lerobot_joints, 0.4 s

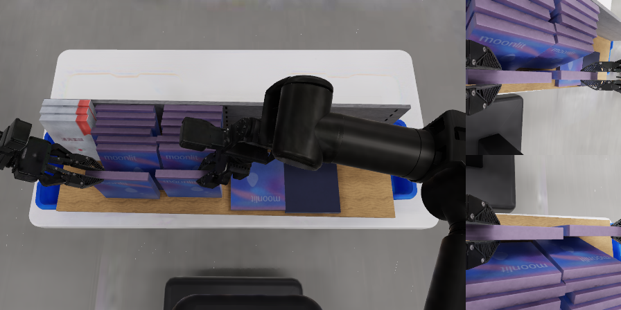R joints -82 -29 79 -112 -71 68 19, 352 76 249, -8 50 -86, 99 -1 -10, 18. L joints 39 102 11 -93 57 -18 -67, 350 318 250, -8 -76 -64, -99 1 11, 19. Camera 165 3 1002, 30 1 -95, 2 -100 0
{"right_j1.pos": -81.9, "right_j2.pos": -28.5, "right_j3.pos": 78.7, "right_j4.pos": -111.9, "right_j5.pos": -70.8, "right_j6.pos": 67.8, "right_j7.pos": 19.1, "right_grip.pos": 18, "left_j1.pos": 39.2, "left_j2.pos": 102.0, "left_j3.pos": 10.5, "left_j4.pos": -93.1, "left_j5.pos": 56.7, "left_j6.pos": -18.2, "left_j7.pos": -67.2, "left_grip.pos": 18}

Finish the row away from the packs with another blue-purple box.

{"right_j1.pos": -81.8, "right_j2.pos": -28.3, "right_j3.pos": 80.0, "right_j4.pos": -110.4, "right_j5.pos": -68.4, "right_j6.pos": 66.1, "right_j7.pos": 21.0, "right_grip.pos": 0, "left_j1.pos": 45.4, "left_j2.pos": 105.4, "left_j3.pos": 13.0, "left_j4.pos": -90.1, "left_j5.pos": 59.1, "left_j6.pos": -21.7, "left_j7.pos": -65.8, "left_grip.pos": 0}
